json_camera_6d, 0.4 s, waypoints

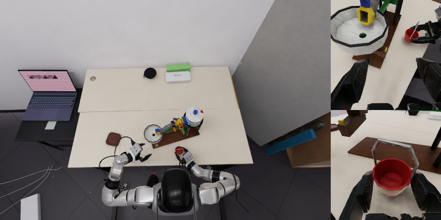R 89 262 1061, -59 -58 56, 79 -55 26, 52. L -108 229 954, 72 -21 66, 59 69 -43, 70. Camera 1116, -1 -44 -90
{"right": {"position": [0.089, 0.262, 1.061], "rotation": [-0.156, -0.599, -0.785, 0.795, -0.548, 0.261], "gripper": 0.052}, "left": {"position": [-0.108, 0.229, 0.954], "rotation": [0.367, -0.695, -0.618, 0.588, 0.688, -0.425], "gripper": 0.070}}

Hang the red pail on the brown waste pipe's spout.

{"right": {"position": [0.040, 0.272, 1.054], "rotation": [-0.167, -0.590, -0.790, 0.758, -0.589, 0.280], "gripper": 0.040}, "left": {"position": [-0.117, 0.252, 0.976], "rotation": [0.407, -0.707, -0.579, 0.592, 0.687, -0.421], "gripper": 0.070}}
